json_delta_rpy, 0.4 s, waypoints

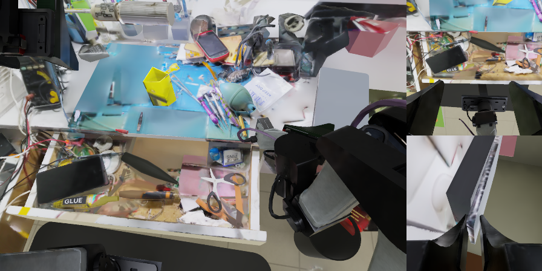R 352 -201 37, 91 -33 -26, 27 -3 96, 14. L 273 277 316, 48 1 -88, 2 -100 0, 87. Camera 52 4 566, 44 12 -89, 13 -99 -7

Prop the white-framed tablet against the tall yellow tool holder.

{"right": {"position": {"x": -10.3, "y": 0.0, "z": 62.1}, "rotation": {"roll": 3.5, "pitch": -4.9, "yaw": -1.4}, "grip": 0.00}}
